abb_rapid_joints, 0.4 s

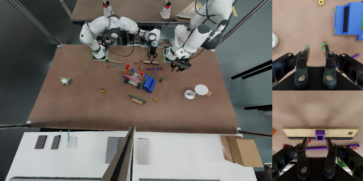R joints 87 62 10 -59 -44 108 -62, 83 225 47, 52 -6 -85, 9 100 -2, 48. L joints -64 -32 39 -134 22 119 -12, 452 368 365, 19 -8 -98, -42 -91 0, 32. Camera 877 25 1053, -31 0 -95, -2 100 0
T_ROB_R: MoveAbsJ [87.4,61.9,10.0,-59.2,-43.7,108.4,-62.0], vmax, fine, tool0;
T_ROB_R: g_MoveTo 47.6;
T_ROB_L: MoveAbsJ [-63.5,-32.0,38.9,-133.8,21.8,118.6,-12.3], vmax, fine, tool0;
T_ROB_L: g_MoveTo 32.1;

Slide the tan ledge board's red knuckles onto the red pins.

T_ROB_R: MoveAbsJ [86.7,62.8,9.7,-59.8,-44.8,111.4,-61.8], vmax, fine, tool0;
